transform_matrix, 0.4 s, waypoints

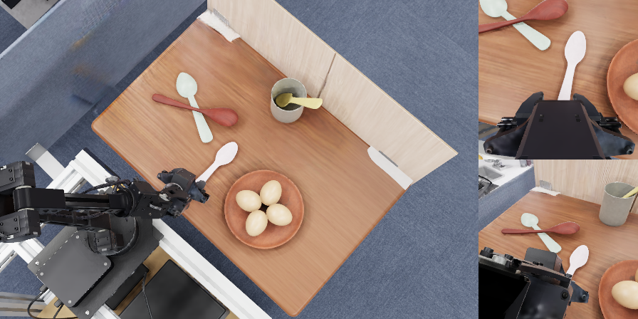R 165 -45 47, 47 12 -87, 22 -98 -1, 33. Camera 51 -298 1210, 17 18 -97, 67 -74 -2
matrix: 0.852 0.222 0.475 0.165 0.189 -0.975 0.116 -0.045 0.489 -0.009 -0.872 0.047; gripper: 0.033

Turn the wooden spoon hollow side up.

matrix: 0.685 0.616 0.389 0.205 0.508 -0.786 0.352 -0.042 0.523 -0.044 -0.852 0.056; gripper: 0.050
